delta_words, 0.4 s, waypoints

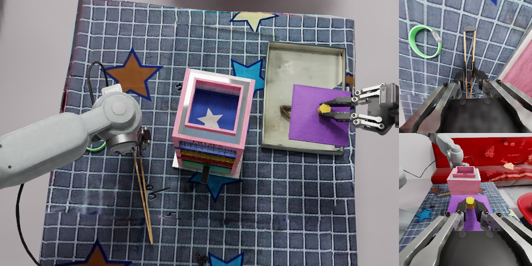R 242 846 282, -90 41 13, 14 0 99, 20. L -156 1118 266, 0 100 0, 97 0 25, 23. Camera 1155, 0 96 27, 100 0 0

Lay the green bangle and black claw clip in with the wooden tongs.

R right 0 tipaway 0 close 20 L left 21 up 115 away 5 tipaway 25 ccw 2 tipright 12 close 23
